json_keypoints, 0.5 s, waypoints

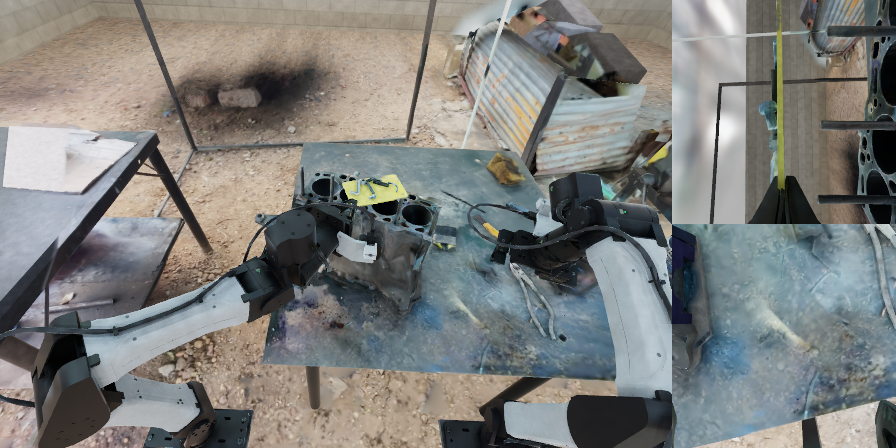R 267 -339 274, 38 -2 -92, -29 -95 -10, 98. L 321 12 371, 87 -50 1, 1 -1 -100, 3. Camera -128 39 793, 69 0 -73, 4 -100 3
{"right": {"points": [221.3, -336.1, 385.2, 284.1, -282.6, 279.9, 249.9, -395.2, 268.6]}, "left": {"points": [217.6, 72.5, 370.1, 321.5, 12.4, 360.2, 321.4, 12.5, 382.7]}}

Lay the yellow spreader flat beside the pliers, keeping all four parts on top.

{"right": {"points": [219.2, -325.2, 372.9, 290.3, -280.1, 268.9, 229.4, -379.9, 251.3]}, "left": {"points": [146.2, 66.8, 350.4, 248.2, 3.4, 341.8, 247.9, 3.4, 361.8]}}
